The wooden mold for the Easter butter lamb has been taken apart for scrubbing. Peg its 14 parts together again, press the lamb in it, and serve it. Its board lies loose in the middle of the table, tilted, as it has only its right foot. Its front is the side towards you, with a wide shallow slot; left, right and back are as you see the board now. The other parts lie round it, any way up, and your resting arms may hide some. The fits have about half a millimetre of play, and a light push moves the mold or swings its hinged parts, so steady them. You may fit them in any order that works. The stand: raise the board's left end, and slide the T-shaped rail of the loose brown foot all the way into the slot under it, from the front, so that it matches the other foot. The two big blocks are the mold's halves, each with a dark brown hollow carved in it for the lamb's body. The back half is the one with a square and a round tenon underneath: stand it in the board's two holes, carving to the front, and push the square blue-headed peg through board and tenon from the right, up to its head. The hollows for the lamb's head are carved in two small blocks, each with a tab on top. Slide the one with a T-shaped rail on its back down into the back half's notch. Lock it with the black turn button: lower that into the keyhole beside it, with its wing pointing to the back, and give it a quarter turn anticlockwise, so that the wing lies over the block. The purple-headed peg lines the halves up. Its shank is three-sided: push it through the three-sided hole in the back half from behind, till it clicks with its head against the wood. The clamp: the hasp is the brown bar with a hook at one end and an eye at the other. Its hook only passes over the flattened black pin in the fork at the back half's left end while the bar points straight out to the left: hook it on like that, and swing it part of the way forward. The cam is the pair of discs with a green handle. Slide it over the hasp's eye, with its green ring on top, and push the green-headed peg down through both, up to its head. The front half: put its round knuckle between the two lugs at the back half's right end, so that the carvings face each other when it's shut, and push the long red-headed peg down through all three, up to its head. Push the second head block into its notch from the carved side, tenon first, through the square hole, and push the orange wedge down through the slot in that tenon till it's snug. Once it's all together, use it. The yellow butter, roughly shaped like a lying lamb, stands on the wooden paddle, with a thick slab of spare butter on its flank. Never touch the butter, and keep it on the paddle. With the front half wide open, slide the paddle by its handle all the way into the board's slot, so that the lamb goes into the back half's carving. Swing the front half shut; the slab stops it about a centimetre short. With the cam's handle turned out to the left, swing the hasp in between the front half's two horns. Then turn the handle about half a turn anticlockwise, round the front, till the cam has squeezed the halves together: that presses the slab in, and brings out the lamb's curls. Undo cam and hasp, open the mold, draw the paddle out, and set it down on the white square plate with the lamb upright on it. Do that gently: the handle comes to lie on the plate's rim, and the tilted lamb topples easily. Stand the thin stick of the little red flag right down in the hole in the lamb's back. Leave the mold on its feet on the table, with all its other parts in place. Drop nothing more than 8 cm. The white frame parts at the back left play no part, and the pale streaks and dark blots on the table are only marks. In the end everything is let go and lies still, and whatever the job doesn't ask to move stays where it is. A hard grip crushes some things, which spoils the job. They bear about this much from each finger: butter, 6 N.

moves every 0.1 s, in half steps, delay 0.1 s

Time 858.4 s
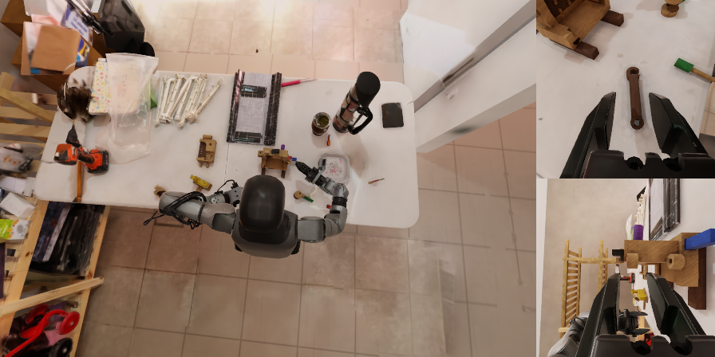C578 R529734321420501560501600500026e564715256 L477751290572562531535506407034e419684272

L493506482491494502500
L493506485493496501500
L495506484493498501500
L495506484493498501500
L496506488494500502500
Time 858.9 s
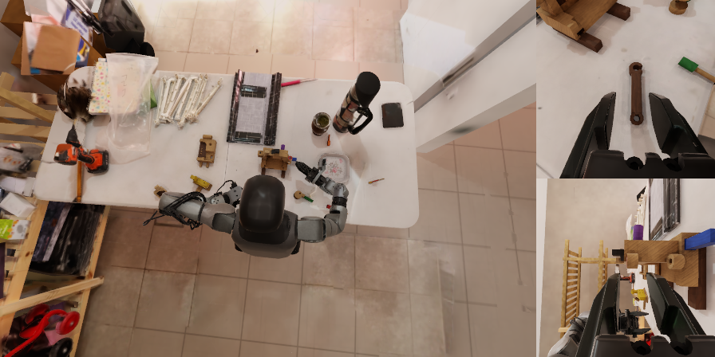C578 R529734321420501560501600500026e564715256 L476752289570563533540503408034e419684271

L498502491
L499500496
hold
hold
hold
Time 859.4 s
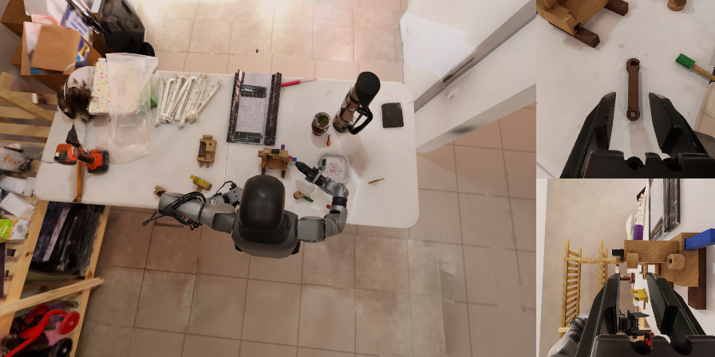C578 R529734321420501560501600500026e564715256 L475753288570564532540502408034e419684271

hold
L514514504497498503500
L526526510494498505500
L534534514495498504500
L534536519
L526530523
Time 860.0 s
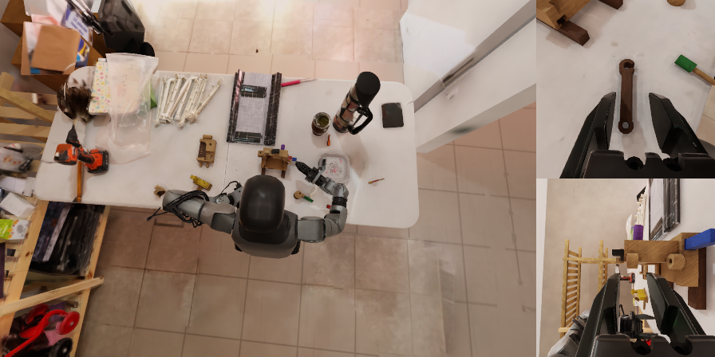C578 R529734321420501560501600500026e564715256 L481757288569566528539498408034e420689274

L518524522
L511512520
L507504515
L503500513
L503498510
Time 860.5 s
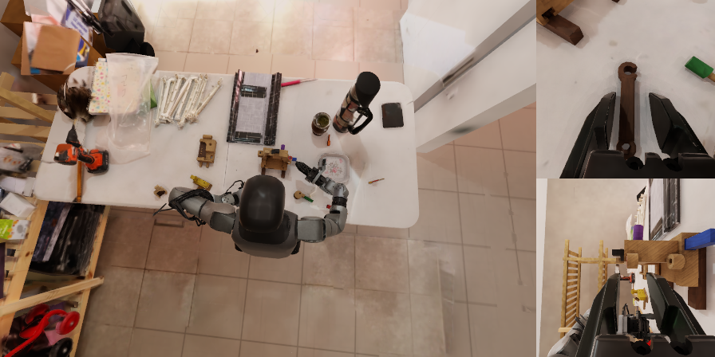C578 R529734321420501560501600500026e564715256 L484761289568567528540498408034e422694277

L503498510504500499465
L503498510504500499465
L503498507503500500479
L502498506503500500487
L503498503502500499487
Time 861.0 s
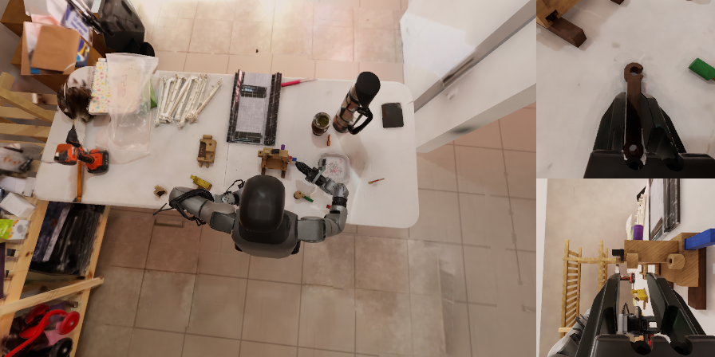C578 R529734321420501560501600500026e564715256 L484761291568567530540500408013e422695278

L503498500502500499487
hold
hold
hold
hold
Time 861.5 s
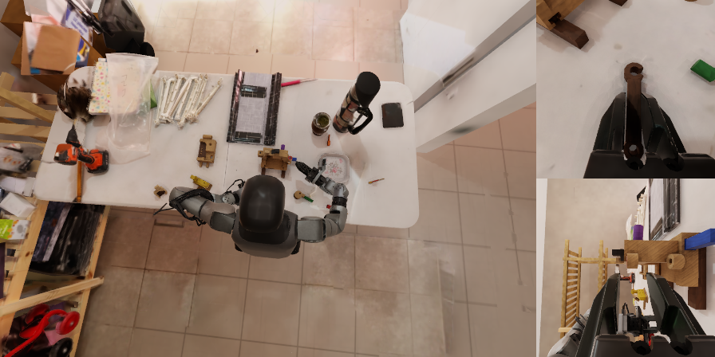C578 R529734321420501560501600500026e564715256 L484761291568567530541500409013e422695278

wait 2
R507470499510490487520 L499470498
R513438500520478471520 L496440498
R481420508539466466511 L483436514499498498490
R446420516553460470500 L472450525499494498490
R434446520562462468500 L464474545500490497490
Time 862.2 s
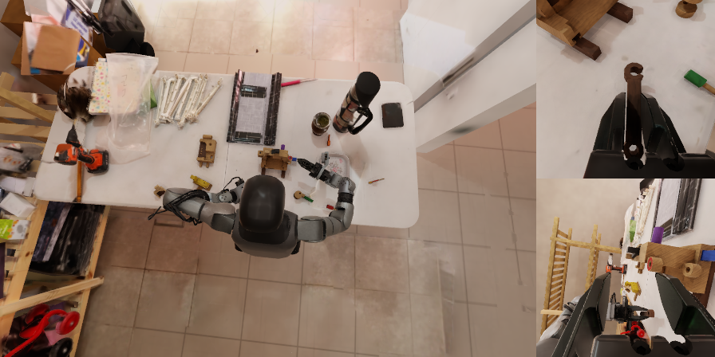C578 R530726321414506551514598512046e568711258 L482753293567566532541502409013e420687275

R445466524563466464500 L466484556503488495490
R463488527564470458500 L470480578520496496490
R476500527563472454500 L470468596537502498490
R490514526562474450500 L475460613552522501490
R496520527561474445500 L477460621558536505490
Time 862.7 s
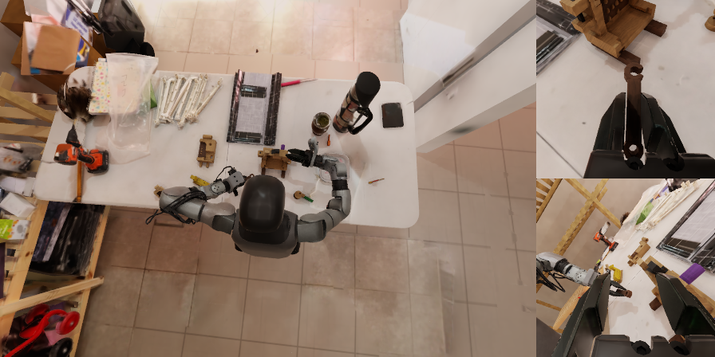C578 R517718327405513528529571564046e566706270 L475747308568560542545512411013e420683275

R498526523560472447500 L476490620542550517490
R497528518560468447500 L468520616522556531490
R490532513558464448500 L461526624491542533490
R485534510558462448500 L456516636466524531490e583556590
R481530505548466458500 L507480610458514511490e599548584
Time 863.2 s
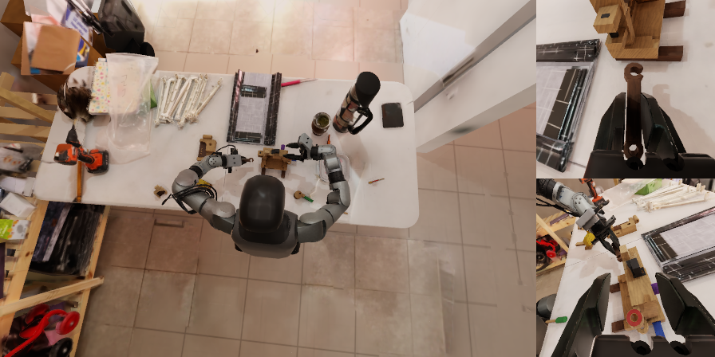C578 R515724330410539517528524593046e565702277 L473750331574565519501526404013e428691287

R481524502539470469500 L554450580461514493490
R490512503523482481500 L568446540473514489490
R497502505511492491500 L558460517482510491490
R501496507506498498500 L519474511492502496490
R502494509 L509482511
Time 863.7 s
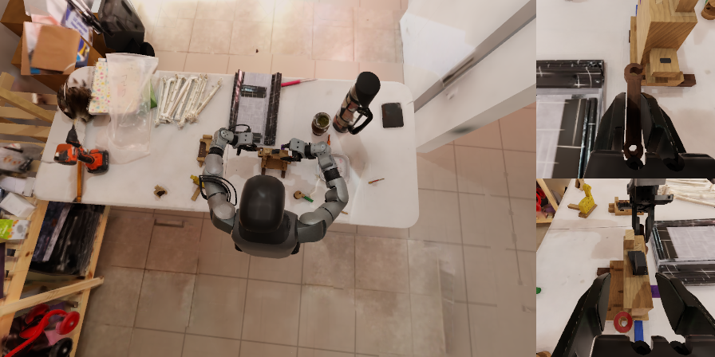C578 R512729329415552511514502599046e563702279 L486746340575565490486501401013e449699301

R501494507 L499482514
R501494507 L500482516506496498490
R499494506 L499484514506496498490
R501494504 L500484513
R500496503 L502488509
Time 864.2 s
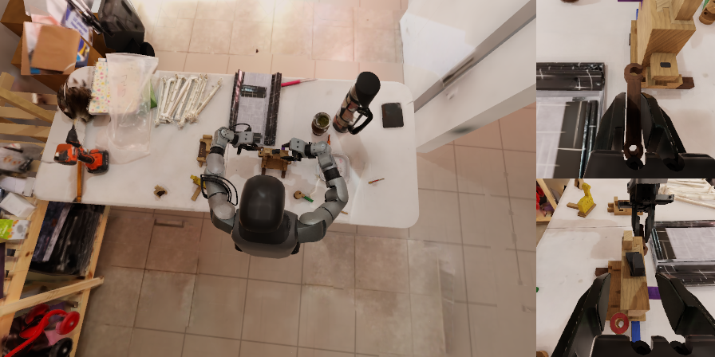C578 R513728330415552512514500599046e563702279 L486745341576565490486500401013e451699301

R501496502 L501494507e510500502
Le510502502
hold
hold
hold
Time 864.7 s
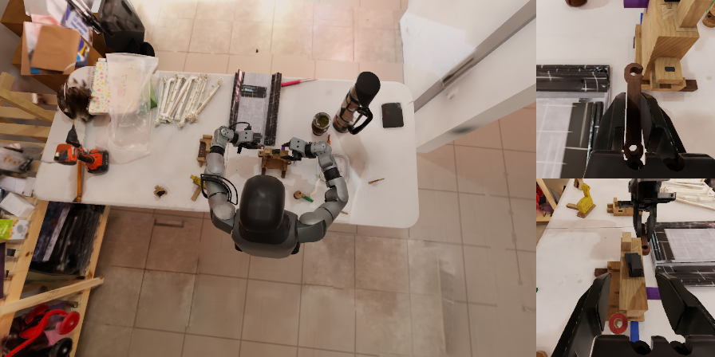C578 R513728330415551512514499599046e563702279 L486744342576564492488502401013e451699301

hold
hold
R484510503
R468520505
R457528507
R455532505
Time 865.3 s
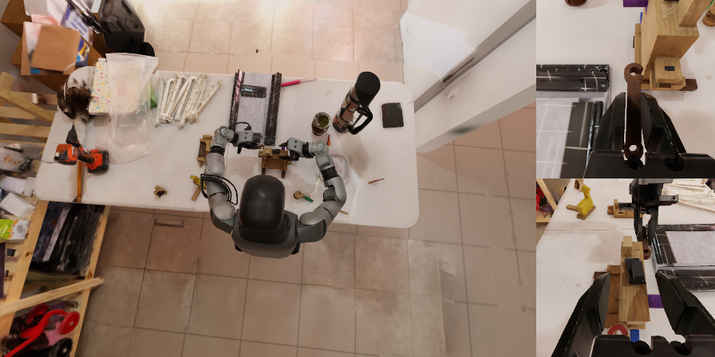C578 R509729330415551512513499599046e561703280 L486744342576564492488502401014e451699301

R464528503
R474524503
R486516501
R491512502
R496508501
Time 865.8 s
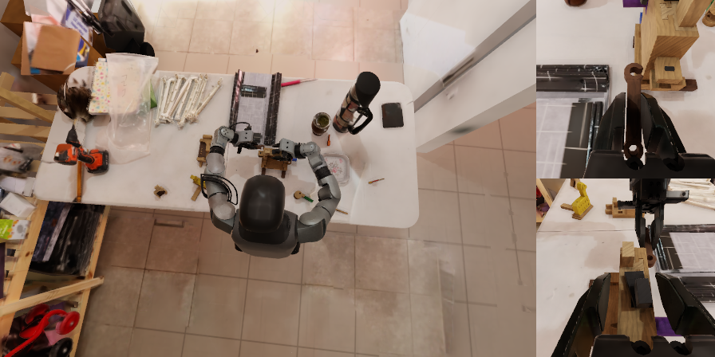C578 R503733331415551512514499599046e557705282 L486744342576564492487502401014e451699301

R496506498
R496504498499498498471
R496504498499498498471
R499504498499498498484
R499504498499498498486
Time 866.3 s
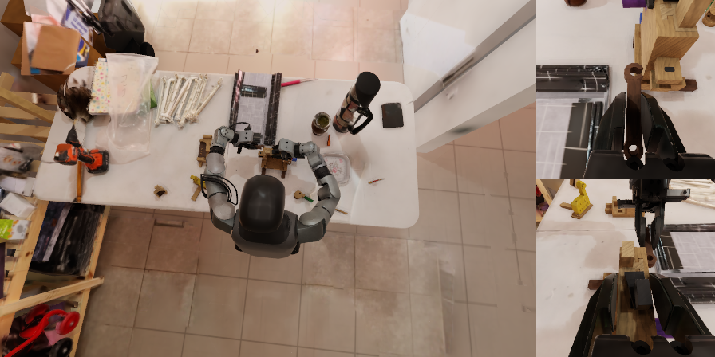C578 R502734332415551512513499599032e557705282 L487744342576564492487502401014e451699301

R499504498500500500486
R499502498500500500486
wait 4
L495500491499500506490
L490500485500500510490
L495504484499500508490
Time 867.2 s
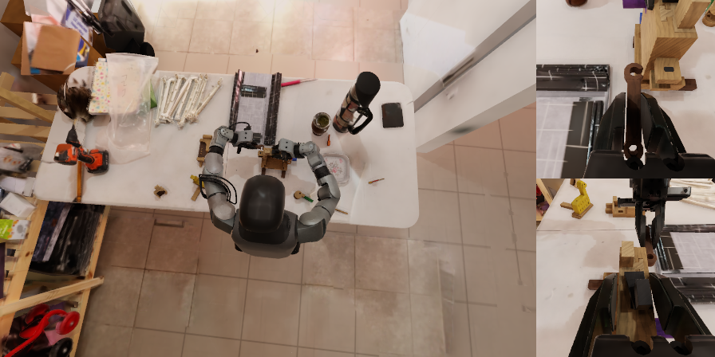C578 R502734332415551512513499599032e557705282 L486743342576565492488502401014e449698301

L504508486
L502506496
L496504501
L496504501
L496504501
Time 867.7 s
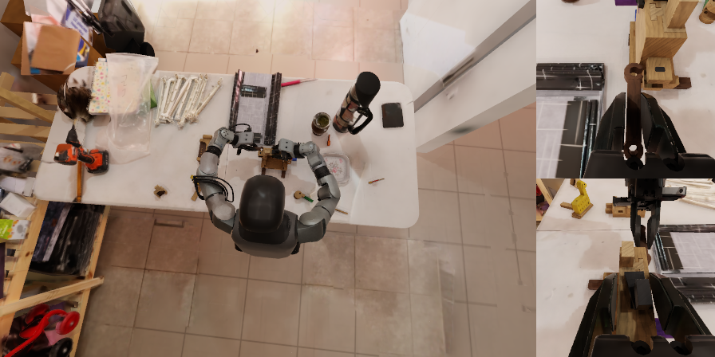C578 R502734332415551512513499599032e557705282 L486743340574567491487502401014e445695300

L497502500
hold
hold
hold
hold
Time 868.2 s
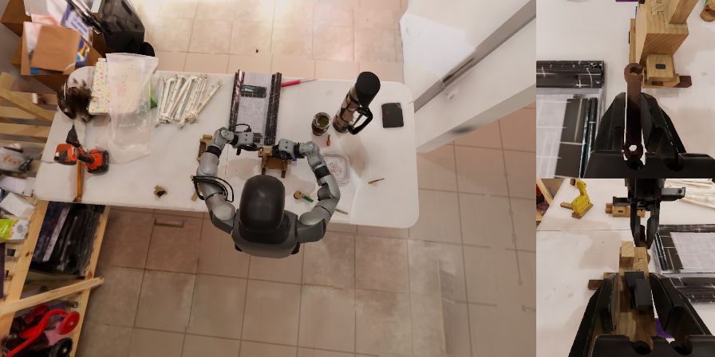C578 R502734332415551512513499599032e557705282 L485744340573567492487501401014e444695300

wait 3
L500498500
L500498497
L499500496
L499500493
L501500492
L501500492
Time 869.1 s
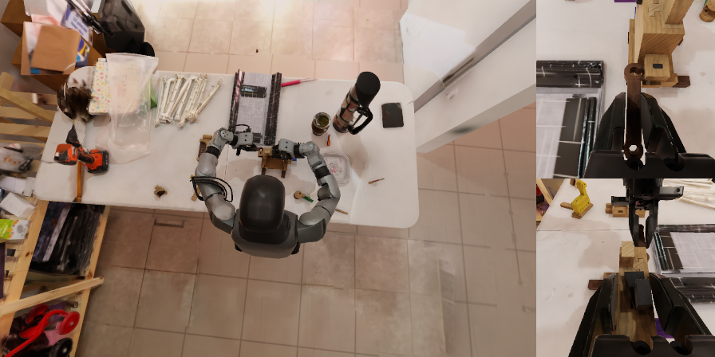C578 R502734332415551512513499599032e557705282 L485744339574567492488502401014e443694300

L501500492
L500500490
L501500489
L500500487
L501500486
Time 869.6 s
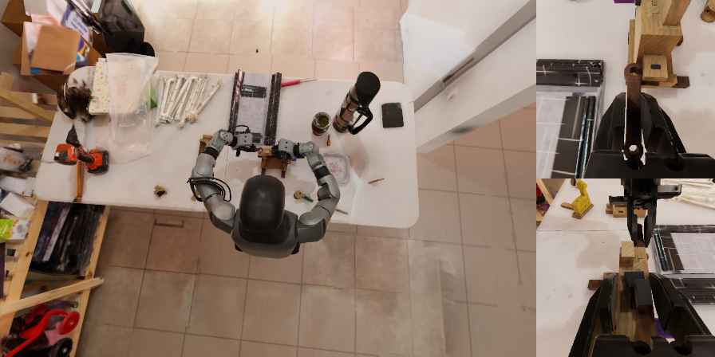C578 R502734331415551511513499599032e557705282 L485743339574567494490502401014e441693299

L502500483
R504502502 L503500482499506498490
R504502502 L503502482497506500490
R505502503 L503502482497506500490
R504502505 L504502479496508498490
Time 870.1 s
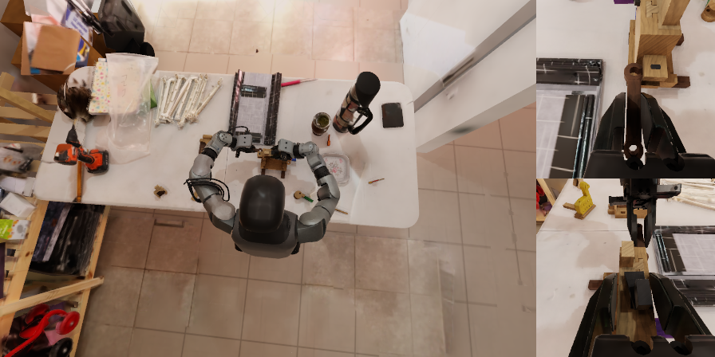C578 R501733331415551510511499599032e557705282 L484743338574568496491504400014e439692298

R504502505 L505502478496508498490
R500500500500500500490 L500500500500500500490
hold
hold
hold
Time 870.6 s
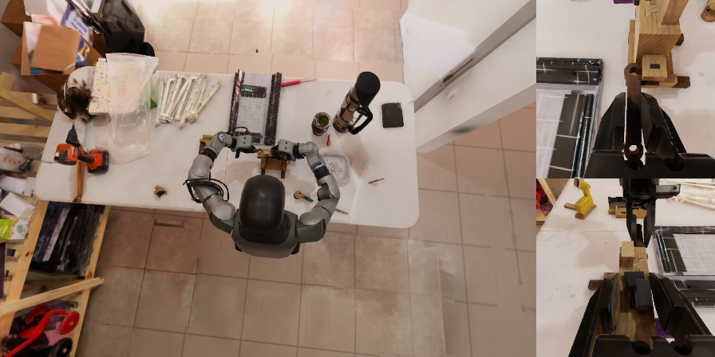C578 R501733331414551510511499599032e557705282 L484743337574567496492504400014e438692297

hold
L503500503
L502500509
L501500514499502498490
L500500516496502498490
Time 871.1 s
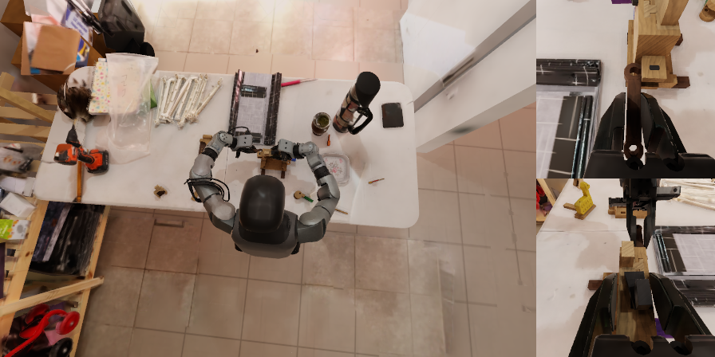C578 R501733331415551510511499599032e557705282 L485744337574567494489503401014e440693298

L497500513
L496496508
L498498504
hold
hold
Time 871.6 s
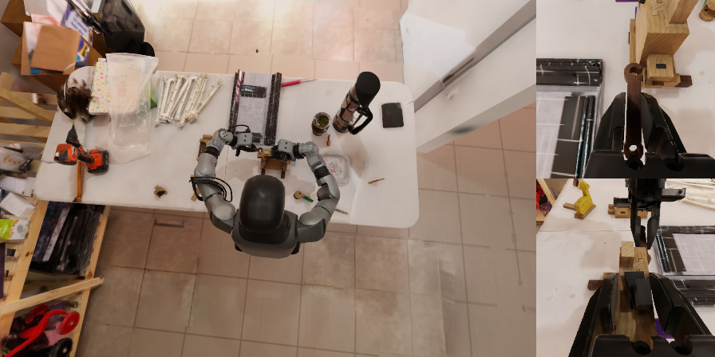C578 R501734331415551510512499599032e557705282 L484744339574567492489501401014e443694299

hold
hold
L502500499
L500502497
L499502493
L498500494
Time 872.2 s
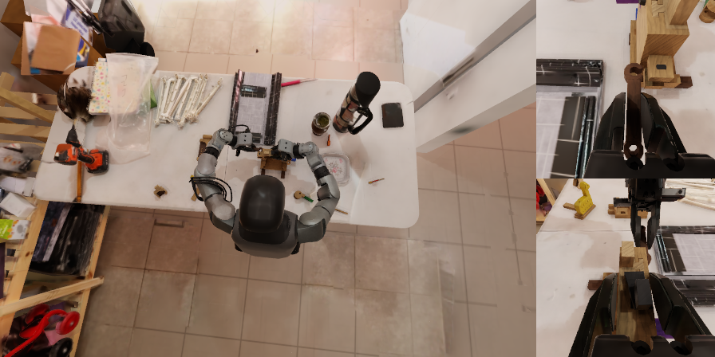C578 R501734331415551510512499599032e557705282 L485744339574567493489501401014e442694299

L499500493
L498502491
L498502491
L497502490
L497504493
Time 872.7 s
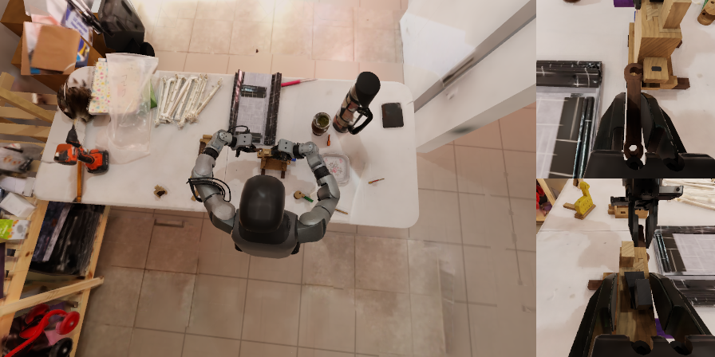C578 R501734331415551510511499599032e557705282 L485743338575566494490502401014e440694298

L497504490
L496504488
L496504485
L497504484
L498506481498504504490
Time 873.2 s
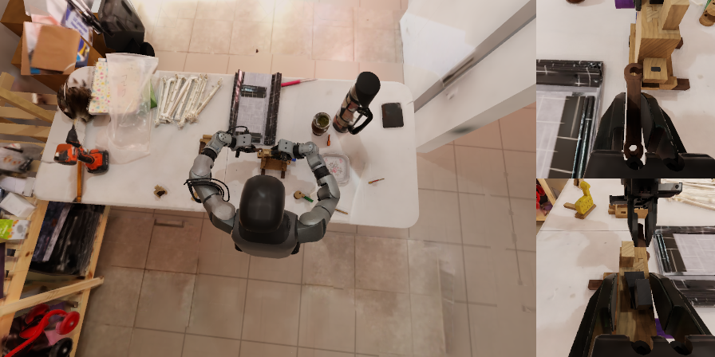C578 R501734331415551510511499599032e557705282 L484743338575566496492503400014e439693298

L496506480497506503490
L498506478497508503490
L498506478497508503490
L498508476495508504490
R500500500 L500500500500500500490
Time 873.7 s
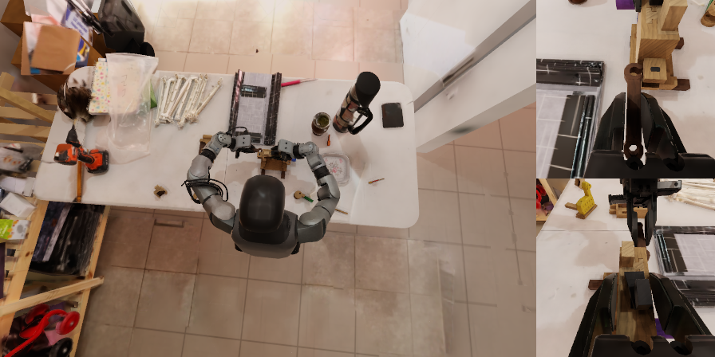C578 R501734330414551509510499599032e557705282 L484742337575566498494504400014e437692297

hold
hold
L499502496
L499502496
L500502500
L501502507
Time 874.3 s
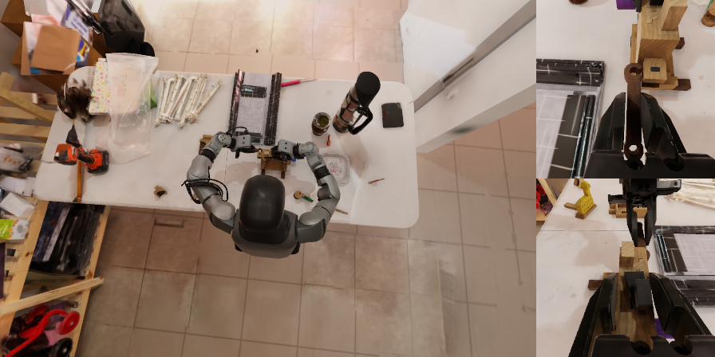C578 R501734330415551510511499599032e557705282 L484742337575566498494505400014e437692297

L501508507497504503490
L502514509494508505490
L499510508495504504490
L493504508
L497500503
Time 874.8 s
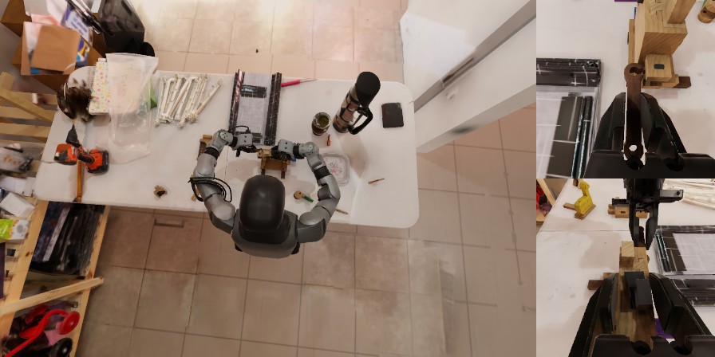C578 R501734330415551510512499599032e557705282 L485744338574567492489500401014e442694299

L498500504
L498500504
L498500504
hold
L498498504503500500490
L498496507
L498496507
L501496504
L503496500
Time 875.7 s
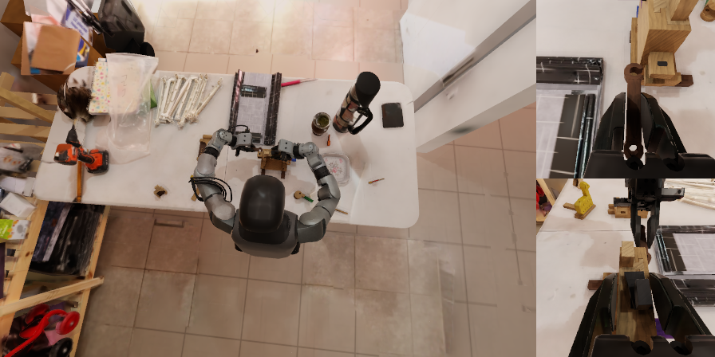C578 R501734330415551510512499599032e557705282 L484744339574567493490501401014e442695299

L503496500
L503496500
hold
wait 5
L500500497
L499500496
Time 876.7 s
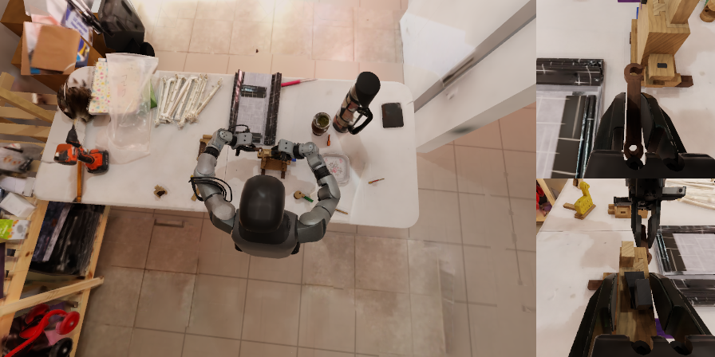C578 R501734330415551510512499599032e557705282 L484744339574567493489501401014e442694299

L499500493
L499502493
L501502492
L500504490
L498504491
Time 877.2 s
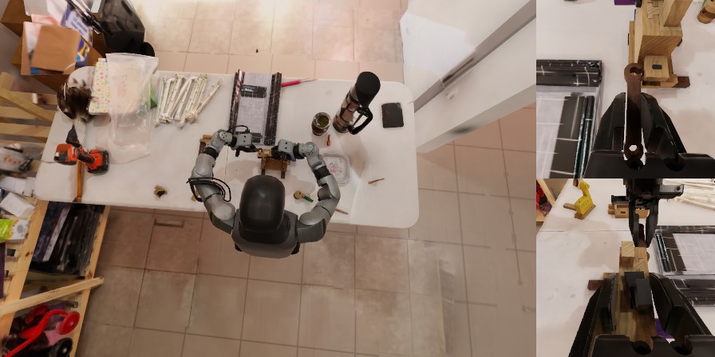C578 R501734330415551510512499599032e557705282 L484743338574567493489502401014e441693299

L498504488
L497506487
L499506486
L500506484
L499506483
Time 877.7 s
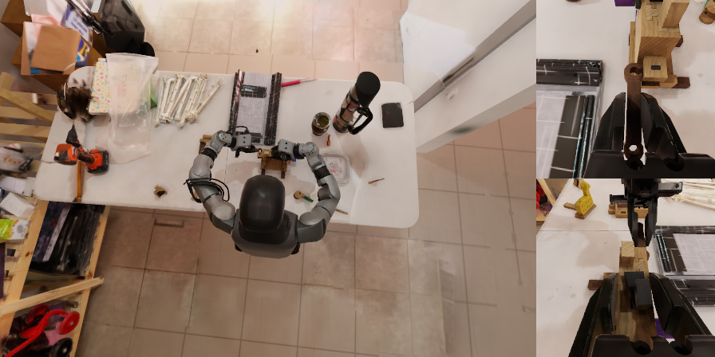C578 R501734330415551510511499599032e557705282 L484743338574567496491503400014e439692298

L499506480
L500508477
L501508479497506500490
L500508477496506501490
L500508474496506501490
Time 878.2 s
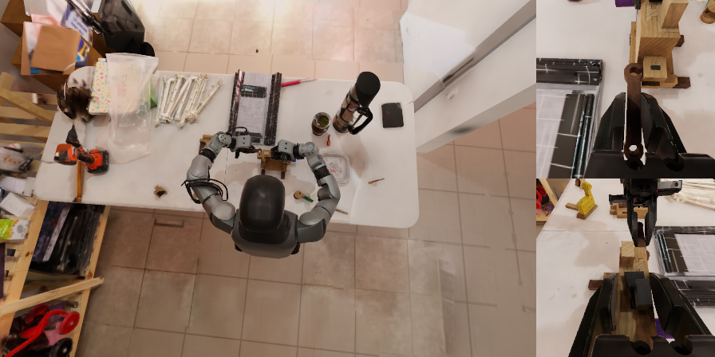C578 R501733330414551509511500599032e557705282 L484742337574567498492505400014e437691297

L500510472493506501490
R500500500500500500490 L500500500500500500490
L500500500
hold
hold
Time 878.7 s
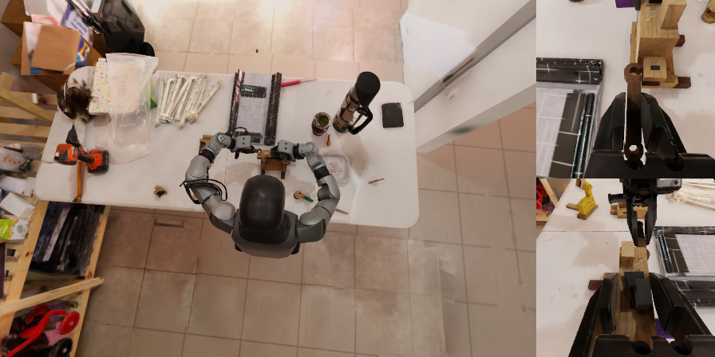C578 R501733330414551509510500599032e557705282 L483742337574567499493506400014e436691296

hold
L501502502
L502502506
L503508507494504499490
L503512507492506499490
L501508507493502498490
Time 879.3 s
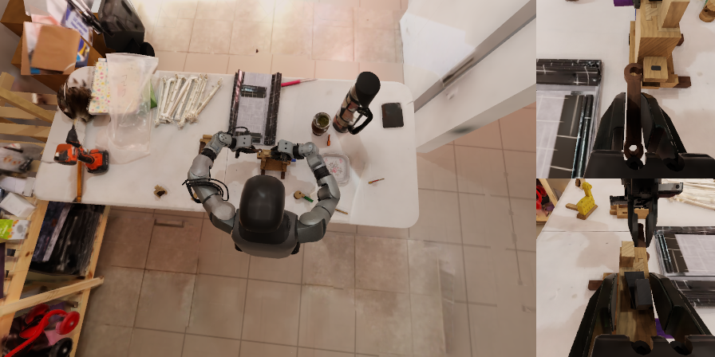C578 R501733330414551509511500599032e557705282 L484743337574567496491504401014e438692297

L496504508
hold
hold
hold
hold
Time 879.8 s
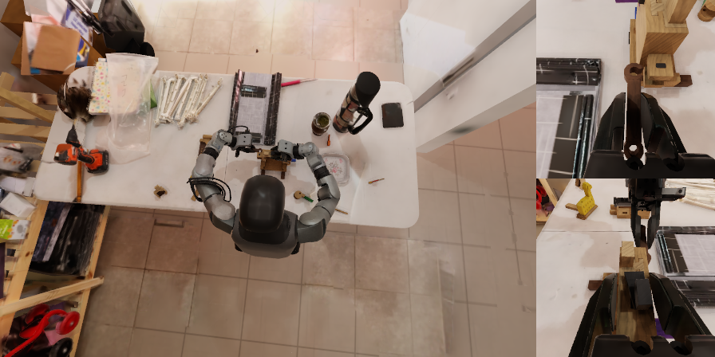C578 R501733330414551509511500599032e557705282 L484744338574567493489501401014e441694299

hold
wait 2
L502500499
L502500496
L501502494
L499502493
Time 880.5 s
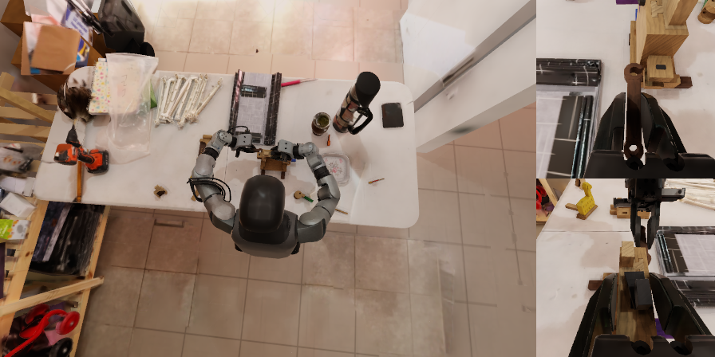C578 R501733330414551509511500599032e557705282 L484744338575566493490501401014e441694299

L498502491
L498502491
L497502490
L495502491
L496504488
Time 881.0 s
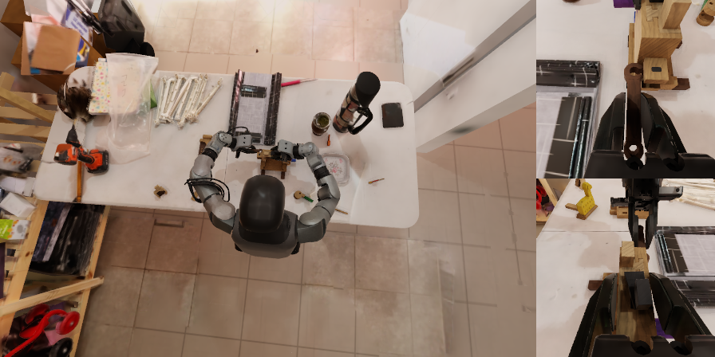C578 R501733330414551509511500599032e557705282 L484743337575566494490502400014e439693298

L494504487
L493504485
L496506483497504505490
L496508480497504505490
L497508477495506504490
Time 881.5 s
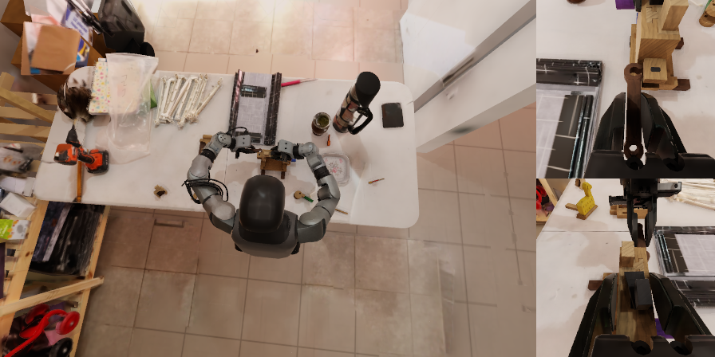C578 R501733330414551509511500599032e557705282 L484742337576565497493503400014e437692297

L498508476495506504490
L498508476494508502490
R500500500 L500500500500500500490
L500500500
hold
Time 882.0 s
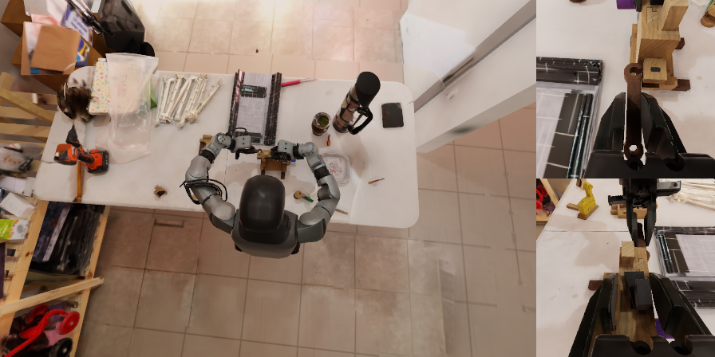C578 R501733330414551509510500599032e557705282 L484742336575566499495504400014e436691296

L499502496
L499502496
L500502500
L501502507
L502508506497506503490
L502512509494510502490
L499508508497508503490
